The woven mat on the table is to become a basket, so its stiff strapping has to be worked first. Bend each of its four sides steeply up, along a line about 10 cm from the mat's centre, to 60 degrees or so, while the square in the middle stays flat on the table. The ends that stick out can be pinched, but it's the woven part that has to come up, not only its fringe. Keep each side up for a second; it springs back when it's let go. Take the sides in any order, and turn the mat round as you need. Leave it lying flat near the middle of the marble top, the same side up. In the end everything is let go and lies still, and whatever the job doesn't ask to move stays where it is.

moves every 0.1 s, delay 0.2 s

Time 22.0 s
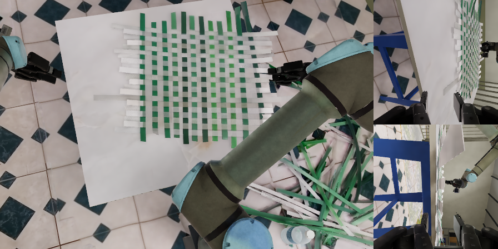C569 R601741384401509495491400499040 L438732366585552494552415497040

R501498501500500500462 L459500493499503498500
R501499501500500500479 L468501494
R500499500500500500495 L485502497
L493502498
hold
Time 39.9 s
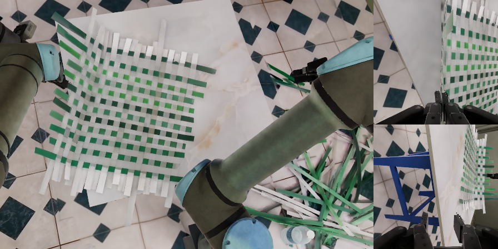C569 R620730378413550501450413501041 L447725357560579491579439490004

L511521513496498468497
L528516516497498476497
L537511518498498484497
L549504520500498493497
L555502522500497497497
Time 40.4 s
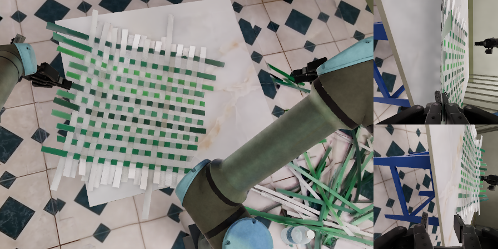C569 R620730378413550501450413501041 L451734362590542490541409496003

L561500522500497500497
L562500522500497500497
L562500522500497500497
L561500522500497500497
L556500520499497500497
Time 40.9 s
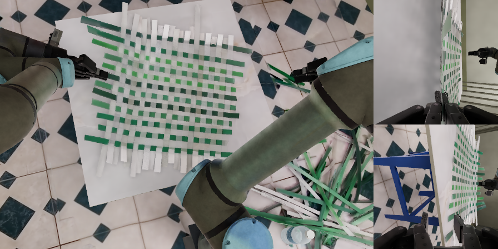C569 R620730378413550501450413501041 L477734372592538494538407497003

L551500519
L542499516500498500497
L536499514500498500497
L524500509
L517500506
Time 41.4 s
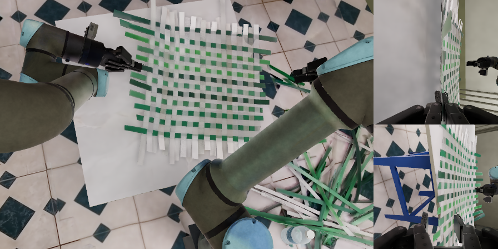C569 R620730378413550501450413501041 L500734381593538497538407499003

L507500503501500500514
L504499502501500500513
L500500501501500500513
hold
hold
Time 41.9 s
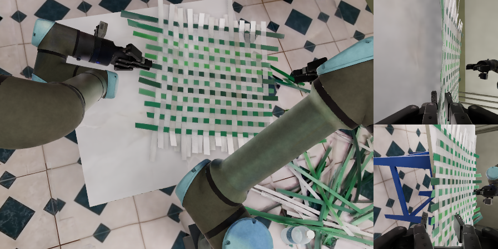C569 R620730378413550501450413501041 L506734383593538498538407500015

hold
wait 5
L495500500500500501500
L490499500500500503500
L480499500500500506500
L475498500500500507500
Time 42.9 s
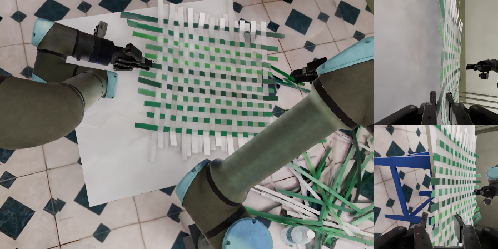C569 R620730378413550501450413501041 L505735383592538498538408499016

L476499500500500506500
L482498499500500505500
L490499499
L496498499
hold
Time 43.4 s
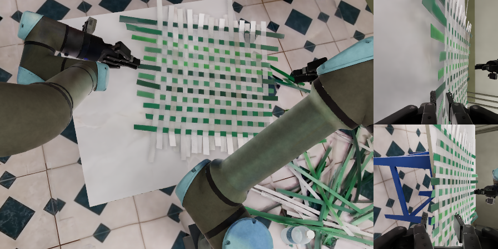C569 R620730378413550501450413501041 L496734383588547498547412499016

hold
hold
R498504500501500505500 L492495497500499501524
R495507500501500509500 L484491495500499501524
R490514500501500518500 L469484492500499502524
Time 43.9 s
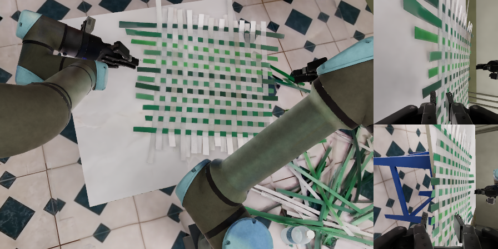C569 R620730378413549501451413501041 L495734383588547499547412499017

R487518499500500523500 L462479490500499503512
R484520499500500524500 L455475488500498504500
R483518499500500521500 L454475488500498504500
R480512500500500514500 L452475488500498504500
R477508501500500510500 L453475487500499504500
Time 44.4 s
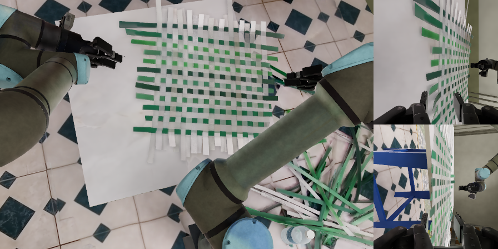C569 R614736378403522501478403500041 L480726379586551500551414501040

R476504501500500505500 L454475487500499504500
R476503500500500504500 L455475488500499504500
R481502500 L464479491500498503500
R485500500500500502500 L472484493
R493500501500501501460 L486492497
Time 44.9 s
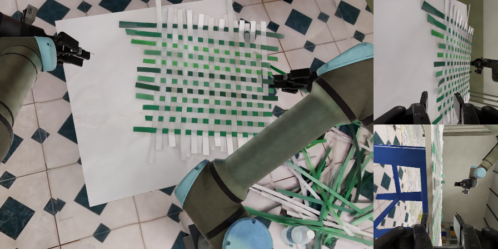C569 R604739378400510500490400500041 L459715373583556502556417502040

R497500500500501501460 L494497499
R500501500500500500461
R500500500500500500478
R500500500500500500495
hold
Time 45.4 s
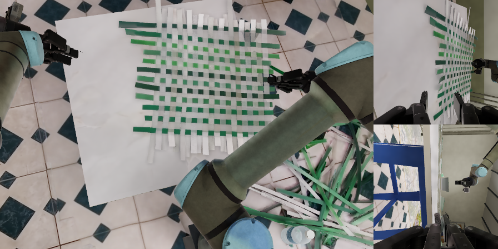C569 R602739378400508501492400500005 L454712372582557503557418502040

hold
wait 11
R500499500500500497497
R499498500500500494497
R497492500500499486497
R496486500500499481497
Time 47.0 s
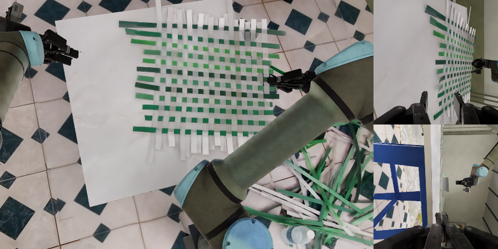C569 R602739378401510501490401500004 L454712372582557503557418503040

R493480500500500474497
R491478499499500470497
R487477499499500466497
R485477500499500465497
R482479500500500465497
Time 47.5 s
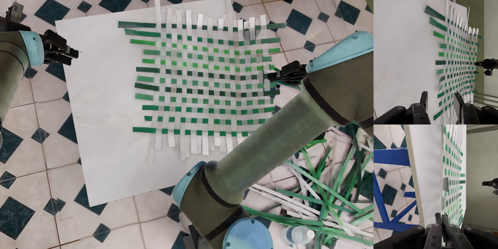C569 R599732378411545501455411500004 L454712372582557503557418503040

R481481500500500466497
R482486499500500471497
R483489499500500475497
R488494500500500483497
R491496500500500488497
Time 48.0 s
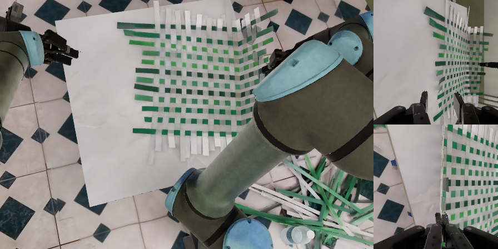C569 R592724378445584501416445500004 L454712372582557503557418503040

R496499500500500495497
R497500499
hold
hold
hold
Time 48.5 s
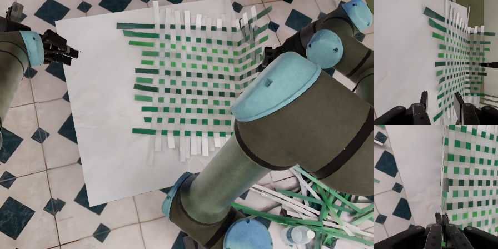C569 R589722378458591501409458500004 L454712372582557503557418503040

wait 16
R503501500499500504497
R505502500499499508497
R512506500499500517497
R515510500500500523497
R513515498500501530497
R507517496501500533497
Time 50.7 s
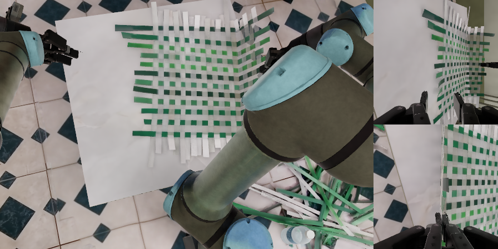C569 R591723378446584500416446500004 L454712372582557503557418503040

R490519492500500533497
R478518489500500530497
R461514486500500522497
R456510485500501515497
R452505485500501507497
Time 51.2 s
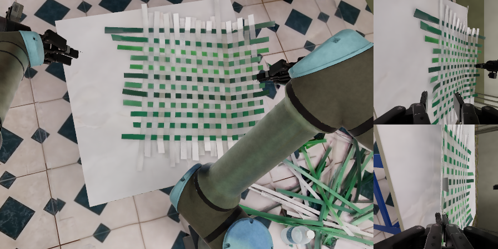C569 R588731375413549500451413500004 L454712372582557503557418503040

R455502486
R466499490
R476500493
R490499498
R496500499
